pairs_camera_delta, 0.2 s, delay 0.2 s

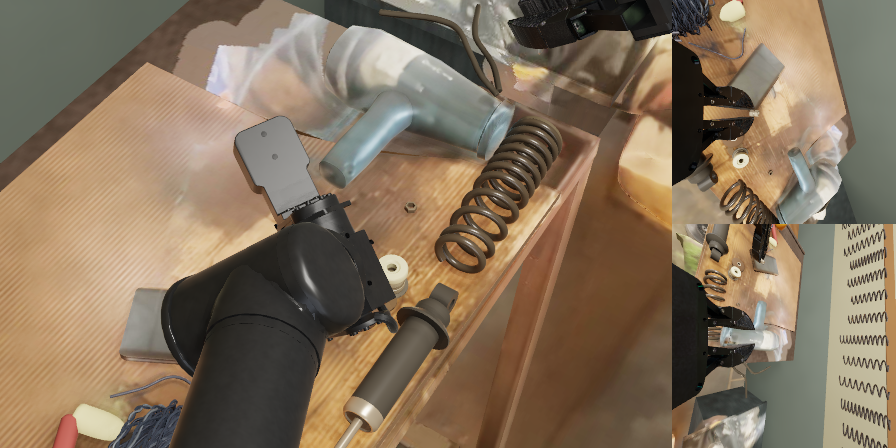R 191 -203 1051, -74 9 66, 41 -71 57, 26. L -42 61 1012, -18 13 98, 89 -41 22, 14. Camera 885, 0 -63 -78

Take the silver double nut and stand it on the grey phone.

R: grip=-1 | L: position x=-6 y=+4 z=-9 rotation rx=+9.3 ry=+2.4 rz=+13.0 grip=-14
